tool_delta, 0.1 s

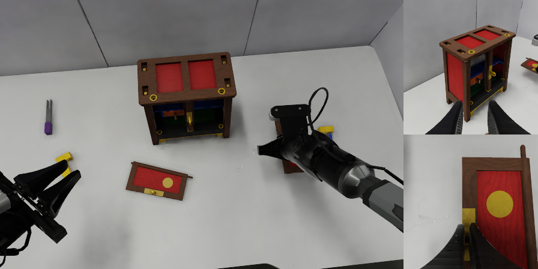R 199 684 252, 1 91 42, 100 -5 8, 4. L -212 470 123, 57 31 76, 80 0 -60, 21. Camera 760, 0 93 37, 100 -1 0

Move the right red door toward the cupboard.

R464490485506501492496 L500500500500500500499
